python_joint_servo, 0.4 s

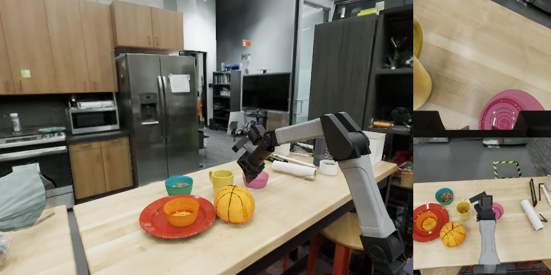R joints -5 116 95 -29 -5 -25, 512 -47 47, 66 3 -75, 30 -93 23, 32. Camera -127 638 458, 79 -57 -23, -59 -81 -2
arm.servo_j([-0.082, 2.017, 1.659, -0.498, -0.082, -0.442])
arm.gripper.move(0.032)

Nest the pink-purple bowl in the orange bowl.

arm.servo_j([-0.081, 2.019, 1.664, -0.507, -0.076, -0.445])
arm.gripper.move(0.000)
